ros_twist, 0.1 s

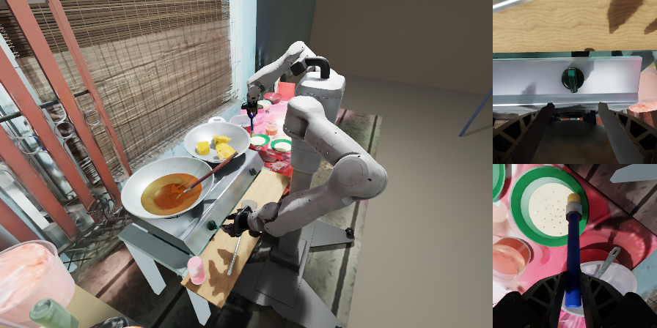R 451 -417 367, 13 -23 -96, 87 50 0, 15. L 201 420 329, 82 -4 -58, 6 100 1, 56. Camera -119 907 1103, 33 -71 -62, -91 -42 0

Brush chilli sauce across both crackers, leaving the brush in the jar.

right_twist: {linear: {x: -0.010, y: -0.217, z: 0.059}, angular: {x: -0.20, y: -0.09, z: -0.03}}
right_gripper: {position: 0.000}
left_twist: {linear: {x: 0.000, y: 0.000, z: 0.000}, angular: {x: 0.00, y: 0.00, z: 0.00}}
left_gripper: {position: 0.056}
